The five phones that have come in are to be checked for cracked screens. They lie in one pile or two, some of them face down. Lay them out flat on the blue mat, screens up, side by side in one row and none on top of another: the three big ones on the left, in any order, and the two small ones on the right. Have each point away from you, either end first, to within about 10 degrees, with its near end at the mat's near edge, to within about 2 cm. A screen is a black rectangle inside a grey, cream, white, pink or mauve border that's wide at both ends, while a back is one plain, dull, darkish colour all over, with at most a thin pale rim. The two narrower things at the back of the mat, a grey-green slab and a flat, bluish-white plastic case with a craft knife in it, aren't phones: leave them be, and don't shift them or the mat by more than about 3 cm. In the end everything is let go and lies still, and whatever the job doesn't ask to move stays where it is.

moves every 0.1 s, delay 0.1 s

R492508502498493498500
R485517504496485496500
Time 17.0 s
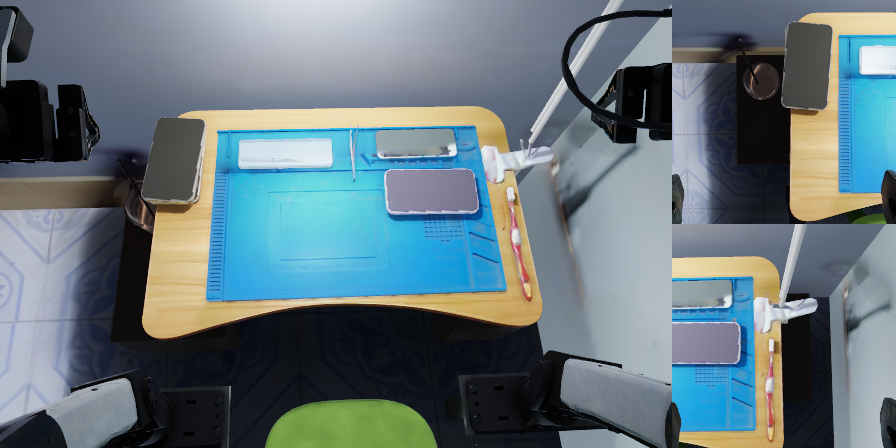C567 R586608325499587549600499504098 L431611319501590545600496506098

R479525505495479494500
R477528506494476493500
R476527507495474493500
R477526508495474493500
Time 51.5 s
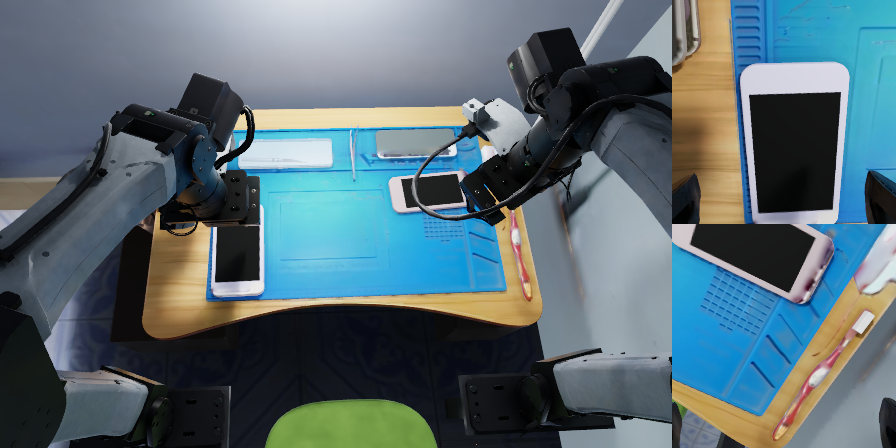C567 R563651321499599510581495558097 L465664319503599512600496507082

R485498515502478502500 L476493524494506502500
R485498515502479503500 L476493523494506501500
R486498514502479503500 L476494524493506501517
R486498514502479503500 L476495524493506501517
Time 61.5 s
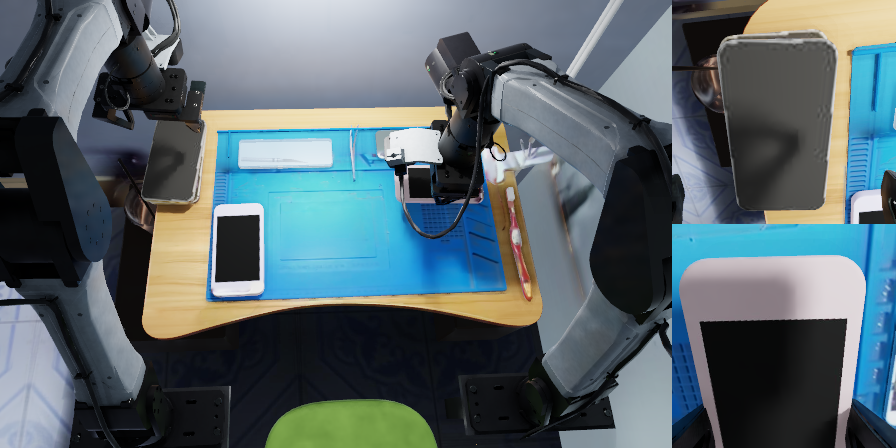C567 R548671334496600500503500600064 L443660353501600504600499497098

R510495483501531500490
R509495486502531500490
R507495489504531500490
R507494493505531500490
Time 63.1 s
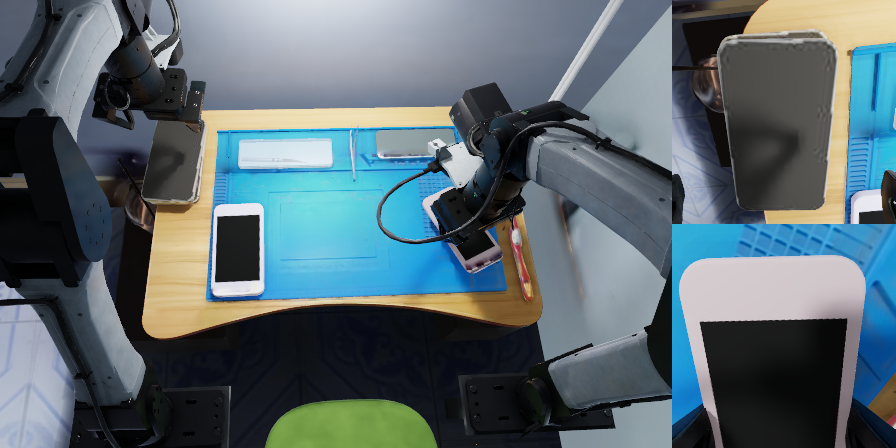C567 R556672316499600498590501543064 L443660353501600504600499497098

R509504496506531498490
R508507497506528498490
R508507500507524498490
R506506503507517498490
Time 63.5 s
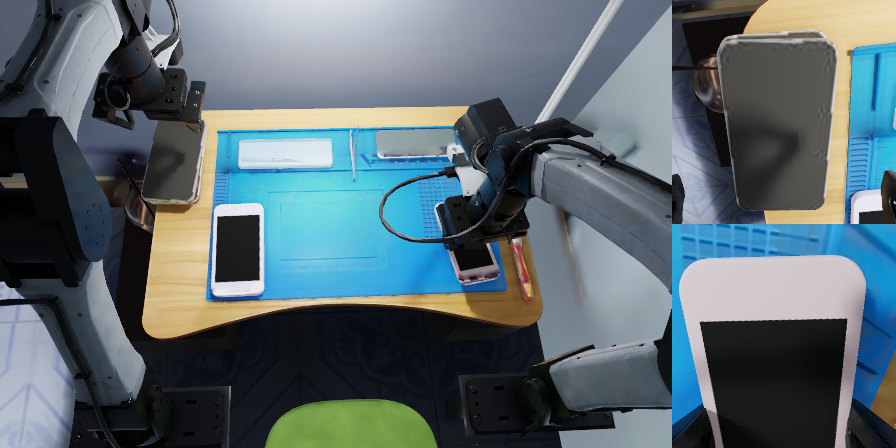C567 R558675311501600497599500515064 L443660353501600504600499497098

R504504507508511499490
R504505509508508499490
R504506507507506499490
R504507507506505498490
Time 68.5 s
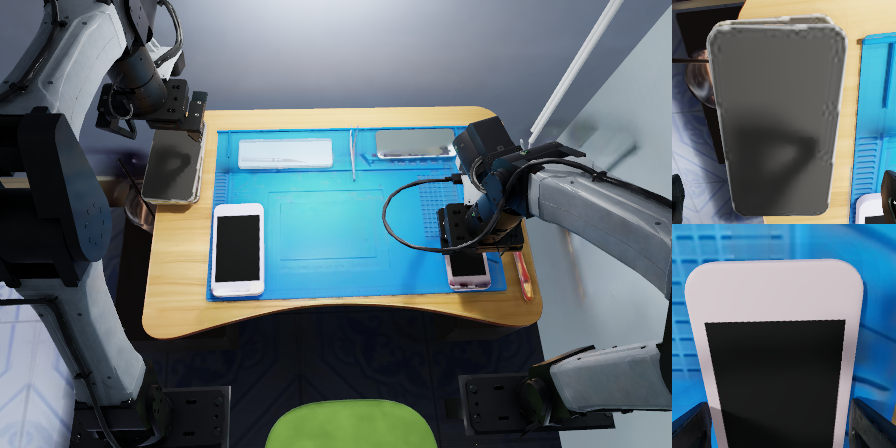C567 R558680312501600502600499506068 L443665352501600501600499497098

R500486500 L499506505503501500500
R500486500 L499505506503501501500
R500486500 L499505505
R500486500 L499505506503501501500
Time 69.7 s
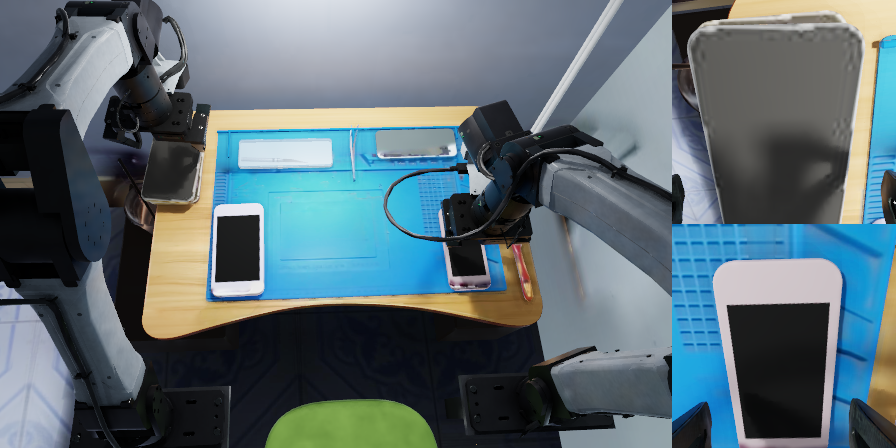C567 R558673313501600502600499506068 L443671351501600502600499496098

R500485499 L499509504
R501485499 L499509505
R501485499 L498508505
R500485499 L499508505
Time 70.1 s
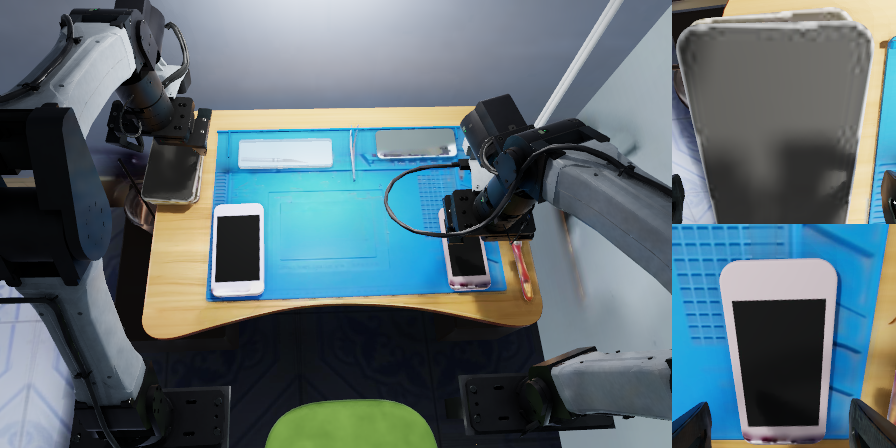C567 R558670313501600502600499506068 L443674351501600502600499496098

R501486499 L499507505
R501486499 L499506505
R501486499 L499506506
R501485499 L499506505
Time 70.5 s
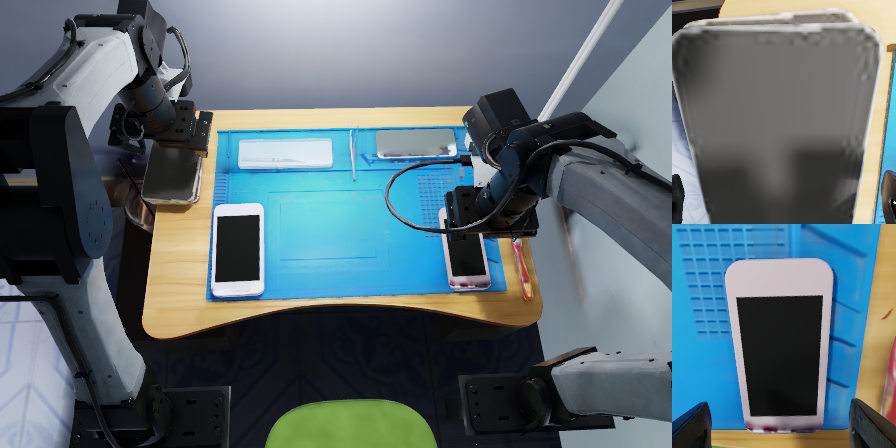C567 R558667313501600502600499506068 L443675352501600502600499496098

R500485499 L499506505
R501485499 L499506504
R501485499 L499506505
R501486498 L499505505
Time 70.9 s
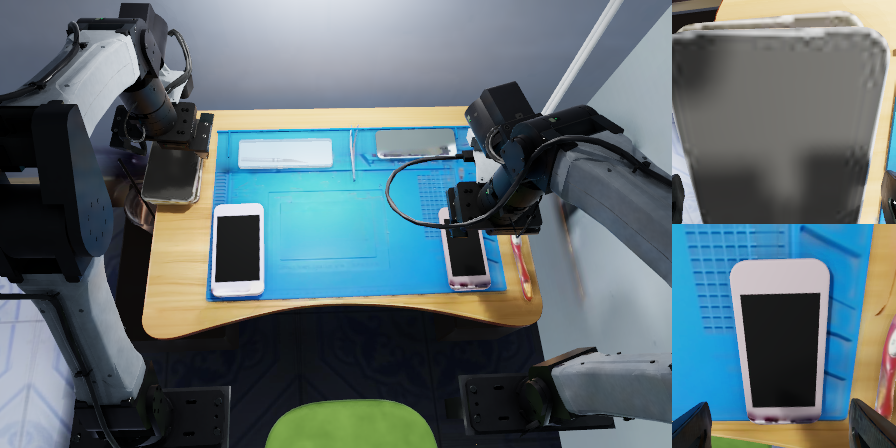C567 R558665313501600502600499506068 L443677352501600502600499496098

R501488499 L499504504
R501491499 L499503504
R501493499 L499502503
R500493499 L499501504
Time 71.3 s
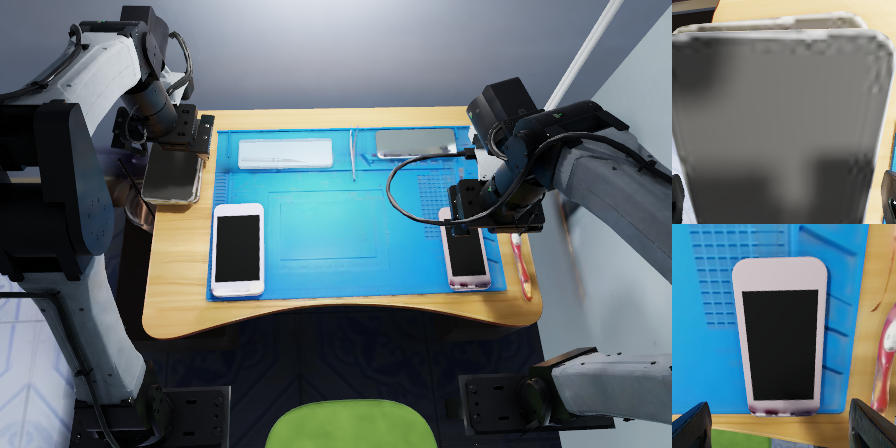C567 R558663313501600502600499506068 L443678352501600502600499496098

R500493500 L499501504
R500493500 L499500504
R500493500 L499500504
R500493500 L499501504
R500493500 L499500504
R500493500 L498500504
R500494500 L499500504
R500497500 L499501504
L499501504
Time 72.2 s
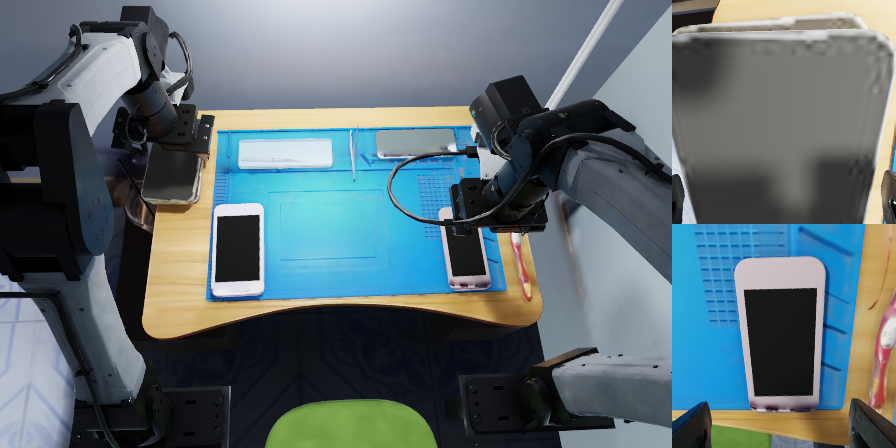C567 R558662313500600503600499506068 L443678352501600503600499496098

L499501504
L499500504
L499500504
L499500503
L499500503
L499500503
L499500503
L499500503
L499500503
L499500502
L499500502
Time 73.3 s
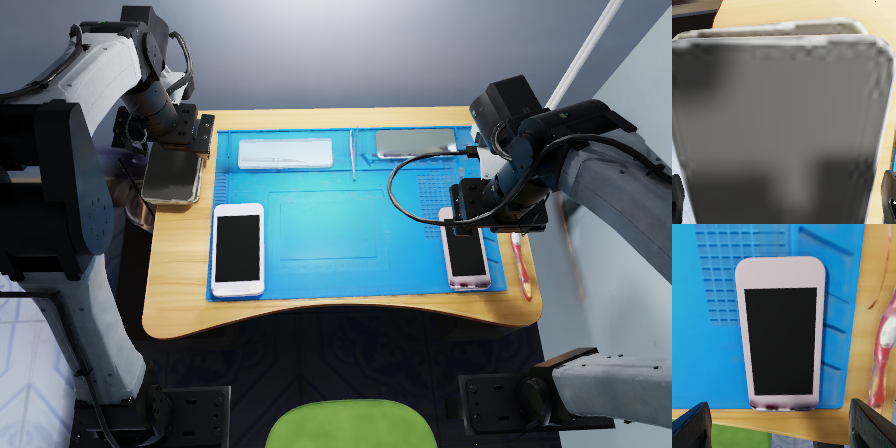C567 R558662313501600503600499506068 L443678352501600503600499496098

hold
hold
hold
R500496500 L499500500500500500460
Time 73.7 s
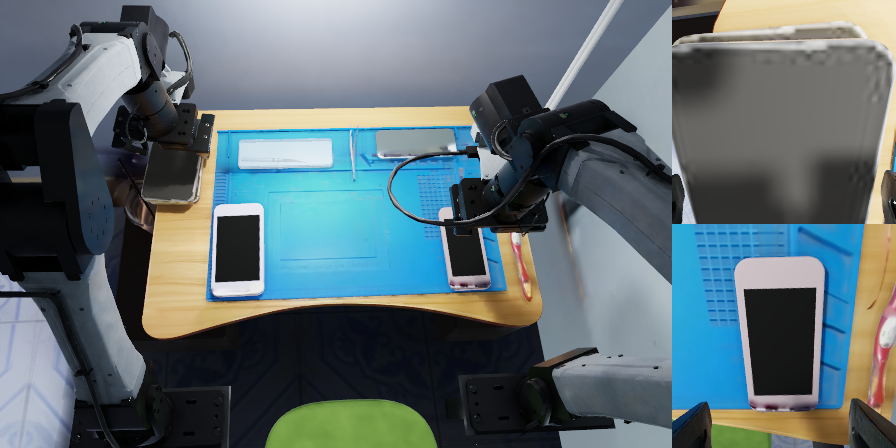C567 R558662313501600503600499506068 L443678353501600504600499496098

R500491500 L499500500500500500460
R497477501499500504500 L500485500500500500460
R494465502500501509500 L501469500500500499460
R489470501499501515500 L513460497500500492460
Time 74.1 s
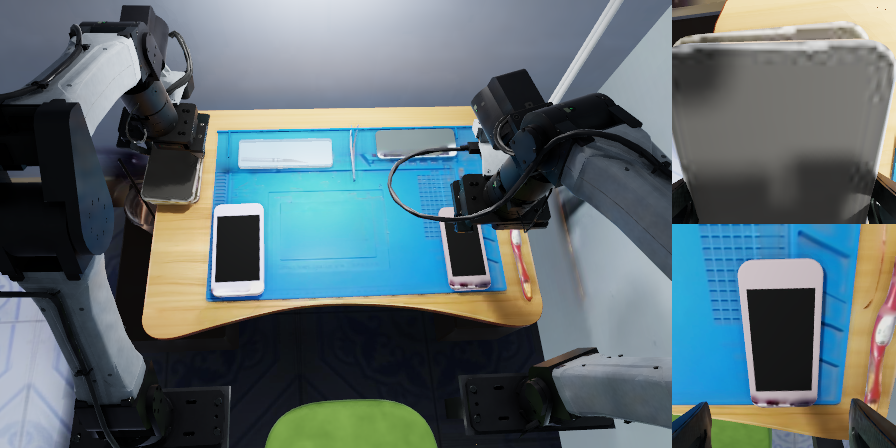C567 R557656314499600505600501506068 L442677352501600503600499496083

R486480498498501520500 L524455494501500486490
R487491494496499517500 L524463491501500486490
R483493496497498520500 L532464487501499481490
R480492499498498524500 L540462488503499477490
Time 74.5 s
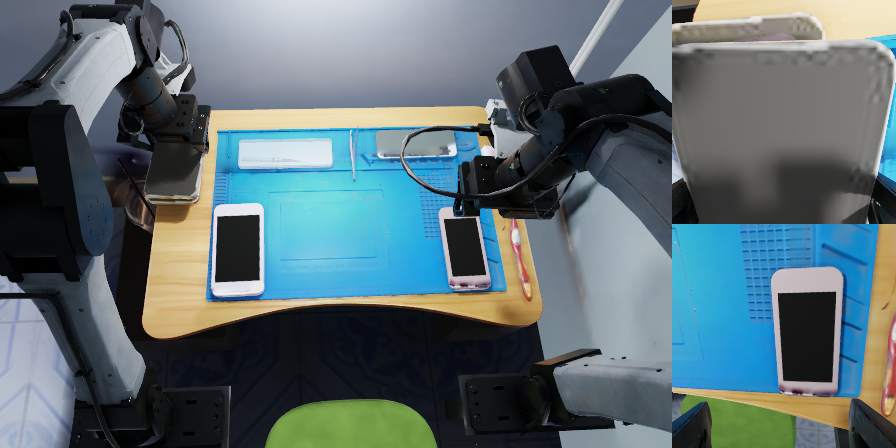C567 R555652314484599504599516503068 L447672351511599500599489496083

R477491501499499528500 L548460487503499472490
R475490503500499530500 L553460484503498470490
R473490502501498531500 L555462481501498468490
R472489504501498531500 L556464480500498467490
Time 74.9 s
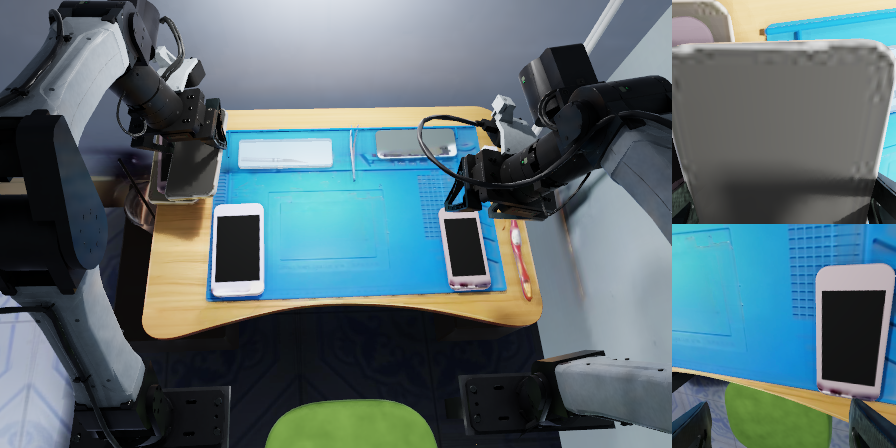C567 R550650315462592502592538500068 L457666347534594501594466498083

R472488504502498531500 L558462482501498467490
R472486505502499532500 L560461483502498466490
R473487505502499532531 L560459486503498466490
R473485506503499533531 L559457487504498465490
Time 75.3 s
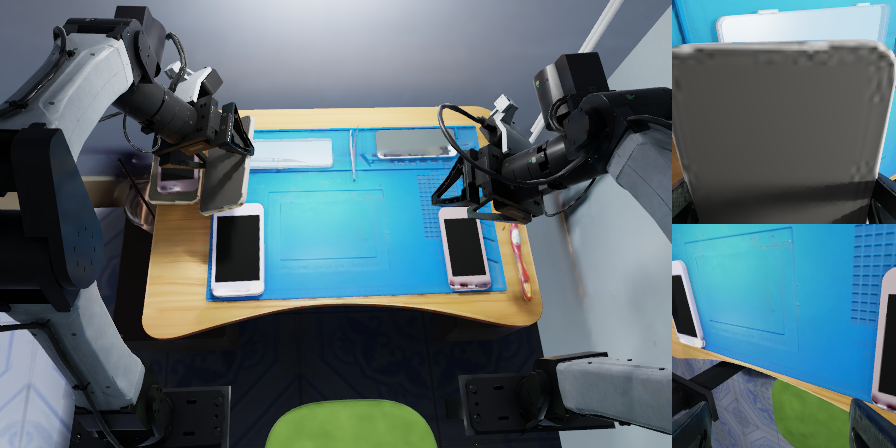C567 R545649315442581502581558498075 L469663342555584499584445501083

R474484507503499533516 L558456489504498465490
R474484507503499533500 L557455488504499464490
R475483508502500533500 L557454489504499463490
R476483508501500533500 L557453489504499463490
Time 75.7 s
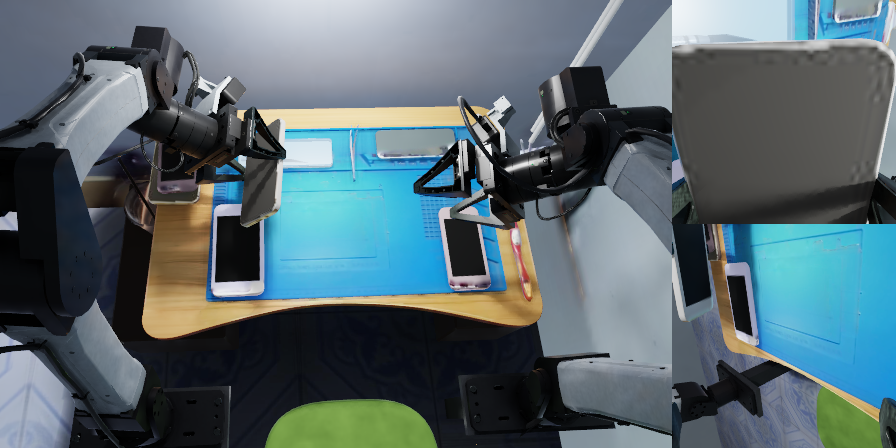C567 R539647316423563503563577499098 L483659336575566499566425504083

R477483508501501533500 L556451489504499463490
R478482509501501533500 L555448490505500462490
R480482509502501532500 L550447492506500463490
R483478510503500529500 L544447495507501466490
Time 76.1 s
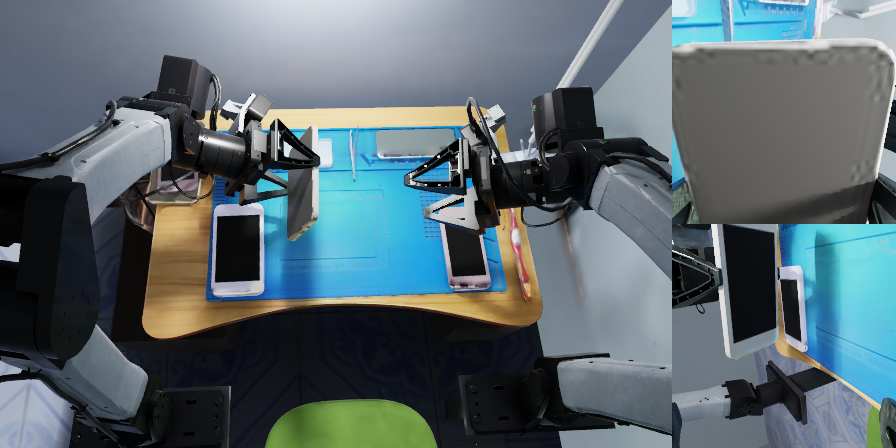C567 R532647318408538506538592493098 L498656330591540503540409511083

R485475508506499526500 L537446498508502470490
R489473507507497520500 L527448501510503476490
R491474505508497517500 L522449500511504479490
R492475504508497515500 L520453497511505482490
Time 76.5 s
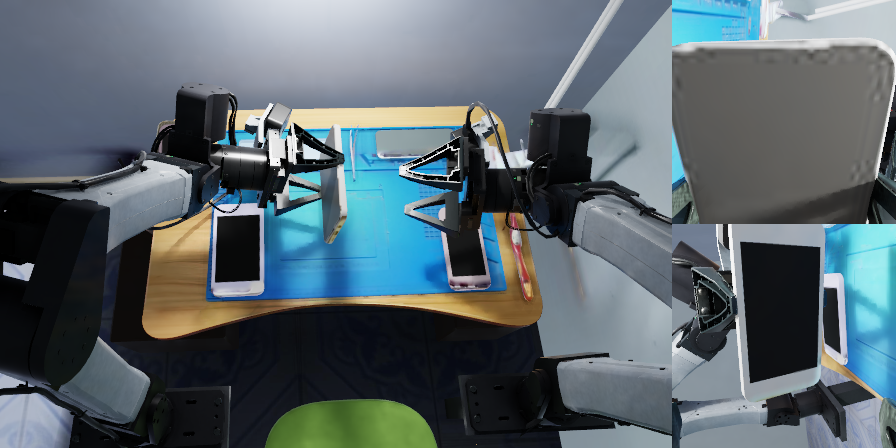C567 R529645320403523509522597491098 L506652330597524507523404513083

R493482500506496513500 L519459493509506484490
R494485499505496511500 L518465491508506486490
R495486500506496510500 L515471491507505487490
R496488498506497509500 L514474491507505489490
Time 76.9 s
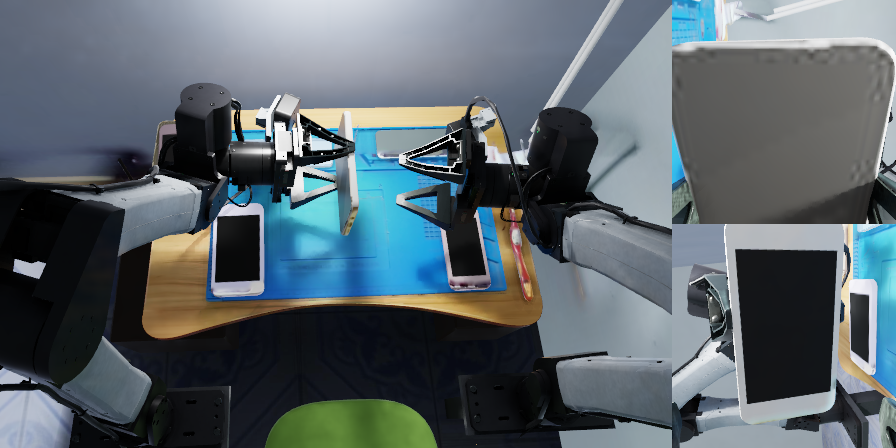C567 R527642322401511510510599493098 L510646330599511507511401511083

R496490497506497508500 L514475491507505489490
R496489496506497507500 L513474491508504490490
R497489496506497506500 L510476492508504491490
R499491495506497504500 L507478493508503493490
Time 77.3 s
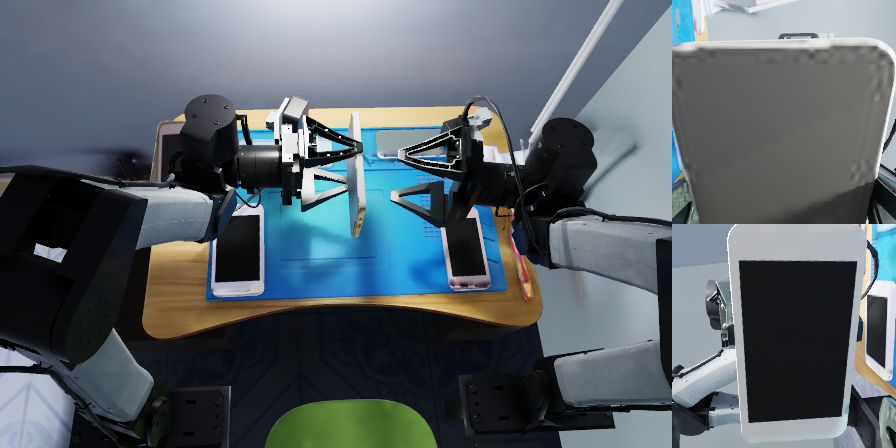C567 R526640322401505510504600493098 L513645329600505506504401512083

R500494495505497502500 L505479495508502495490
R500497494505497501500 L504481495508502496490
R500499494504498501500 L504483494507502497490
R500499495504498501500 L504484494507502497490
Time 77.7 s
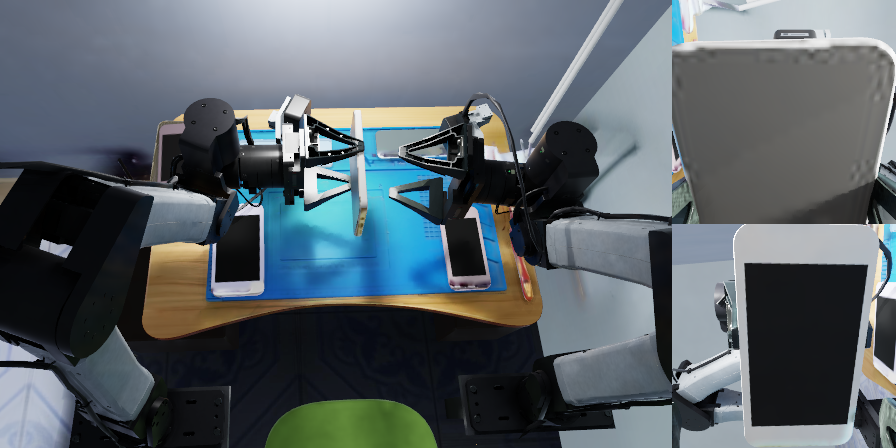C567 R526639322401503510503600494098 L513644329600503506503401511083

R500499495504498501500 L504484494507502497490
R500500495503498501500 L504484495507502497490
R500501495503498500500 L504483495507502497490
R500502495503498500500 L504483495507502497490
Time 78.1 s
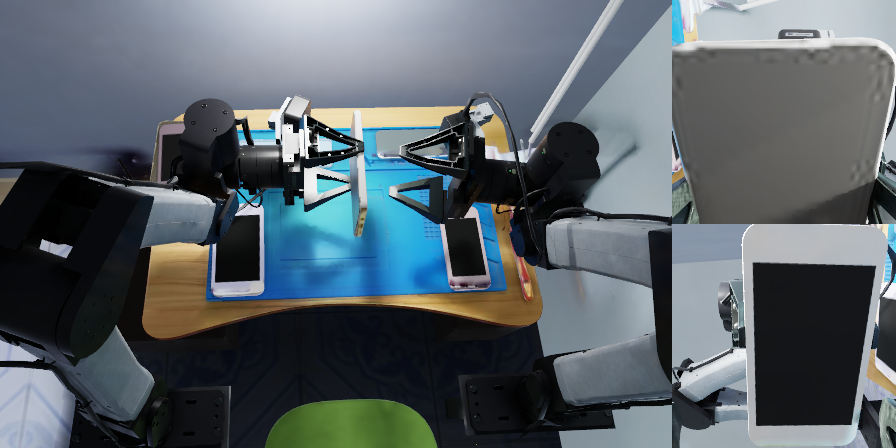C567 R526638322401503510502600495098 L513644329600503506503401511083

R500502495502498500500 L504483495507502497490
R500502495503498500500 L504483495507502497490
R500502495503498500500 L504483495507502497490
R500502495503498500500 L504484495507502497490
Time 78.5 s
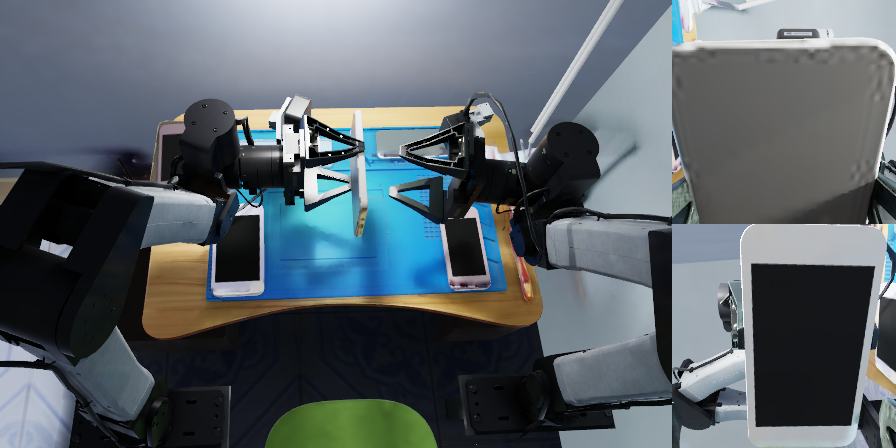C567 R526638322401503510502600495098 L514643328600503505502401510083

R500502495503498500500 L502486496506502497490
R500502495503498500500 L501488498505501498490
R500502495503498500500 L500490498504501499490
R500501496503498500500 L500492498503501499490
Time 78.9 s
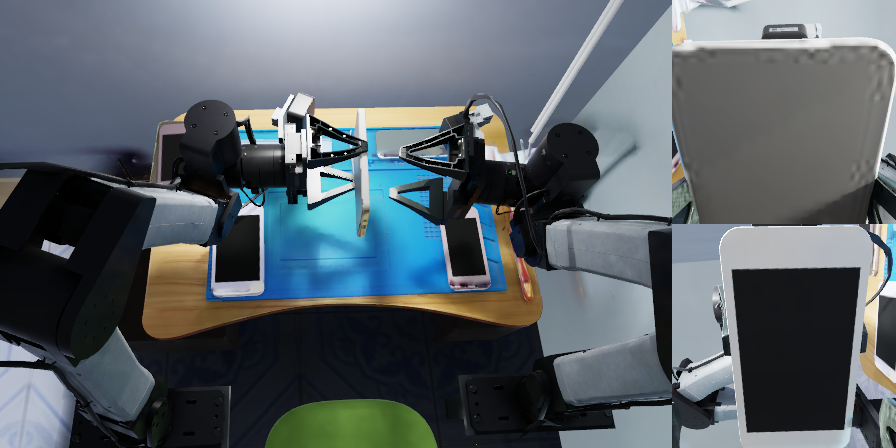C567 R526639321400503509503600495098 L515642328600501505501400507083

R500500498 L500492498
L500492498
L500492498
L500492498
